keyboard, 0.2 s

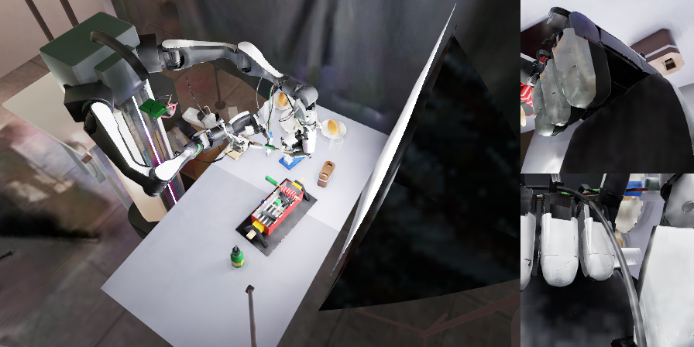R 13 1020 850, 72 65 -24, -55 32 -77, 29, tips 33 97 72, 35 42 77, 22 74 4, 40 70 -7, 51 71 -24. L 87 1002 782, -71 41 -58, 57 81 -11, 5, tips 36 -85 79, 35 -52 79, 20 -70 21, 33 -71 6, 48 -69 -7. Camera 1161, 0 83 56, 100 0 0

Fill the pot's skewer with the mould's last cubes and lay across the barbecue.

R> d6 f3 s2 i1 l1 z7 L> x5
